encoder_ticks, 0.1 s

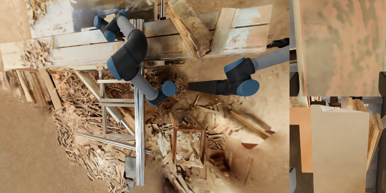R joints -249 -25 74 -48 -69 90, 361 -562 -32, 0 100 1, 0 -1 100, 85. L joints -145 -50 82 -106 -110 38, 494 670 52, -1 -42 -91, 0 -91 42, 79. Camera 31 325 955, -13 18 -97, -1 -98 -18
-780,1759,2891,1497,1268,3072,85,402,1475,2979,841,801,2483,79

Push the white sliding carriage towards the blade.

-766,1730,2962,1455,1281,3072,76,307,1467,2930,764,944,2356,37
